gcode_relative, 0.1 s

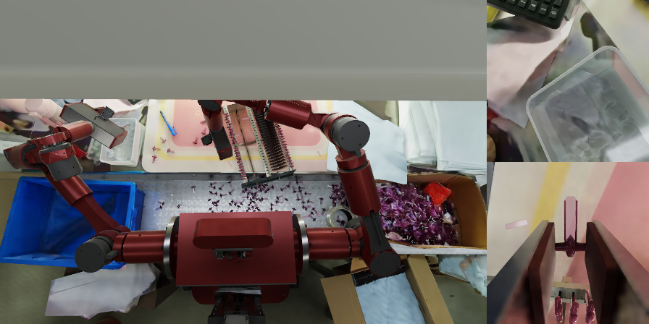R 367 56 234, 0 1 -100, 94 34 0, 16. L 448 413 279, 58 -2 -81, -50 -80 -34, 92. Base. Camera 65 -20 1036, 28 0 -96, -2 -100 0

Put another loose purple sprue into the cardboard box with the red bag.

T1 G91 G1 X-3.3 Y-7.7 Z27.4 A2.2 B2.7 C-1.7 S0.0
T2 G91 G1 X0.0 Y0.0 Z0.0 A0.0 B0.0 C0.0 S91.8
